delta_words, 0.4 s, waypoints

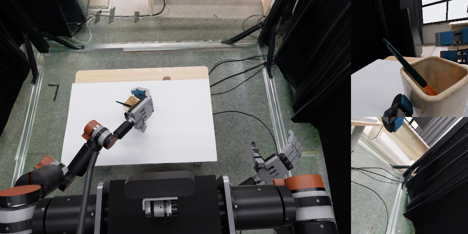R 430 1167 341, -4 63 78, -100 3 -8, 142, tips -102 -34 150, -164 -200 127, -135 -219 125, -105 -237 123. L -235 1198 552, -78 36 51, 47 -21 86, 69, tips -101 53 142, -120 149 144, -86 155 141, -51 155 134. Camera 1306, 0 92 38, 100 0 0

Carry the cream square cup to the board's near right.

Rt500500500 L right 1 away 2 tipaway 0 close 13t499499500r511480489
